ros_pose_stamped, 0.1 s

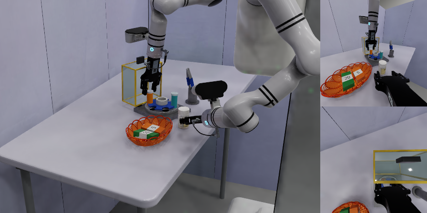R 390 -11 85, 16 -5 -99, -35 -94 -1, 43. L 188 111 52, 61 -67 -43, -74 -67 0, 56. Camera -151 1232 592, 34 -85 -39, -93 -37 1
right_pose: {position: {x: 0.3903, y: -0.0113, z: 0.0847}, orientation: {x: 0.981, y: -0.175, z: 0.086, w: 0.012}}
right_gripper: {position: 0.0432}
left_pose: {position: {x: 0.1879, y: 0.1109, z: 0.0517}, orientation: {x: 0.773, y: -0.341, z: 0.489, w: 0.218}}
left_gripper: {position: 0.0557}

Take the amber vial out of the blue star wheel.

right_pose: {position: {x: 0.3891, y: -0.0121, z: 0.0815}, orientation: {x: 0.981, y: -0.171, z: 0.086, w: 0.013}}
right_gripper: {position: 0.0156}
left_pose: {position: {x: 0.1878, y: 0.1109, z: 0.0518}, orientation: {x: 0.773, y: -0.341, z: 0.489, w: 0.219}}
